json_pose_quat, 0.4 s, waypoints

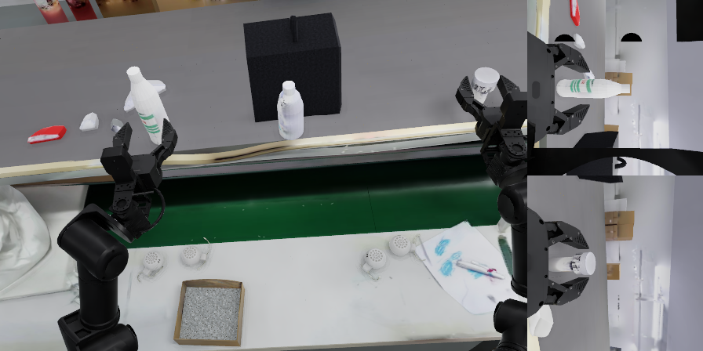R 740 -455 579, 99 -9 -7, -9 -100 0, 73. L 665 340 607, 100 4 -7, 4 -100 0, 82. Camera 2 22 1335, 56 6 -83, -3 -100 -9
{"right": {"position": [0.740, -0.455, 0.579], "rotation": [0.029, 0.732, -0.033, 0.679], "gripper": 0.073}, "left": {"position": [0.665, 0.340, 0.607], "rotation": [0.012, -0.732, -0.014, -0.681], "gripper": 0.082}}

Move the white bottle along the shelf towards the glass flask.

{"right": {"position": [0.679, -0.448, 0.586], "rotation": [0.030, 0.732, -0.034, 0.680]}, "left": {"rotation": [0.011, -0.731, -0.015, -0.682]}}
